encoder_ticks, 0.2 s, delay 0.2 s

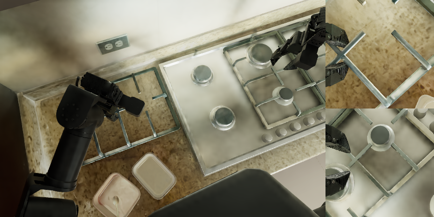R joints -88 -68 108 -46 23 -62 47, 401 -576 91, 0 0 -100, 71 70 0, 42. L joints -37 23 -41 -92 -52 -5 -102, 455 106 59, 1 -1 -100, -71 71 -1, 30. Camera 170 26 812, 30 -11 -95, -35 -94 0
1044,1280,3279,1521,2311,1348,2578,42,1623,2304,1577,1004,1459,1992,890,30

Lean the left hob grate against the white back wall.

1044,1280,3279,1521,2311,1348,2578,43,1653,2350,1576,839,1462,2143,946,0
